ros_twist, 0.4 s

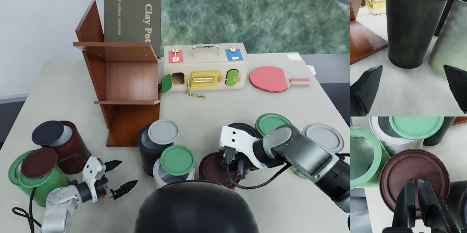R 295 -83 155, 12 63 -77, 98 -21 -2, 6. L 320 170 74, 61 -75 -26, -75 -65 11, 81. Camera 7 7 674, 65 4 -76, 3 -100 -3

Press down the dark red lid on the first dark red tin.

right_twist: {linear: {x: 0.009, y: -0.004, z: -0.010}, angular: {x: 0.00, y: 0.00, z: 0.00}}
right_gripper: {position: 0.006}
left_twist: {linear: {x: 0.000, y: 0.000, z: 0.000}, angular: {x: 0.00, y: 0.00, z: 0.00}}
left_gripper: {position: 0.081}
